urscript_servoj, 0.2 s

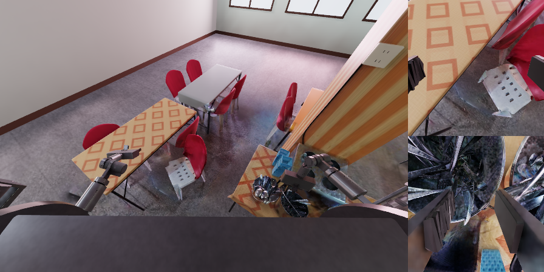R joints 106 -40 -111 -67 51 89 -142, 383 -584 223, -22 2 -97, 41 91 -8, 36. L joints 82 81 -94 -81 12 44 -19, 640 535 337, 74 0 -67, 3 -100 3, 96. Torso joints 379. Base. Camera 60 -1 1200, 64 1 -77, 1 -100 0
servoj([1.8489, -0.7003, -1.9412, -1.1643, 0.8867, 1.5591, -2.4823]) # right
rq_move(159) # right
servoj([1.4322, 1.4192, -1.6462, -1.4074, 0.2048, 0.7683, -0.3359]) # left
rq_move(0) # left
set_torso([0.379])
set_base([0.000, 0.000, 0.0000])

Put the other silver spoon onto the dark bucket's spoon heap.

servoj([1.8493, -0.7098, -1.9470, -1.1390, 0.8827, 1.5401, -2.4941]) # right
